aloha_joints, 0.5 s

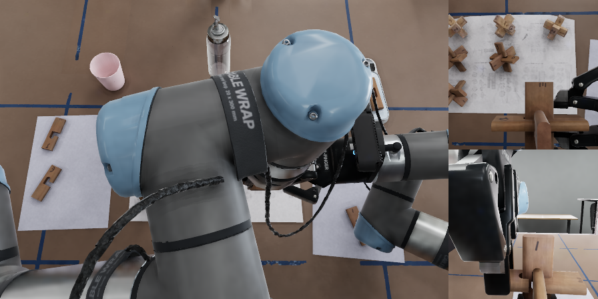R joints 32 -71 88 21 116 19, 350 -93 266, -1 98 -20, 100 1 0, 28. L joints -21 -159 -101 -53 -101 -75, 315 -84 299, 4 2 -100, 0 -100 -2, 28. Camera 182 -25 809, 34 -1 -94, 0 -100 1
[-0.365, -2.772, -1.770, -0.932, -1.768, -1.309, 0.32, 0.567, -1.232, 1.527, 0.360, 2.030, 0.331, 0.32]

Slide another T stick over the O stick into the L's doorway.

[-0.370, -2.772, -1.766, -0.938, -1.772, -1.306, 0.00, 0.576, -1.244, 1.537, 0.363, 2.036, 0.335, 0.46]
